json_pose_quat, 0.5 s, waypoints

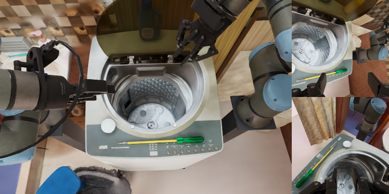R 65 -98 335, -31 58 -76, 81 58 11, 31. L -51 121 353, 29 -64 -71, -8 -75 65, 78. Camera -274 5 824, 40 1 -92, -3 -100 -2
{"right": {"position": [0.065, -0.098, 0.335], "rotation": [0.284, -0.409, -0.843, -0.204], "gripper": 0.031}, "left": {"position": [-0.051, 0.121, 0.353], "rotation": [0.350, 0.925, 0.015, 0.149], "gripper": 0.078}}

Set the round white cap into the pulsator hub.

{"right": {"position": [0.077, -0.122, 0.362], "rotation": [0.324, -0.496, -0.779, -0.205], "gripper": 0.032}, "left": {"position": [-0.051, 0.121, 0.352]}}
